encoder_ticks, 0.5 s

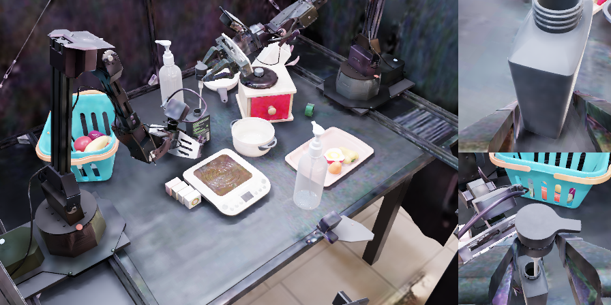R joints -13 -1 32 4 -13 -5, 113 37 216, 21 92 -33, 98 -22 3, 27. L joints 10 17 61 -15 -54 4, 111 78 32, 34 -84 -42, -93 -37 -1, 42. Camera -663 551 786, 59 -45 -67, -61 -79 0
1903,2031,2416,2092,1904,1988,27,2158,2240,2737,1880,1435,2093,42

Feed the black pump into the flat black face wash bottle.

1913,2073,2421,2100,1842,1979,0,2158,2240,2737,1880,1435,2093,0
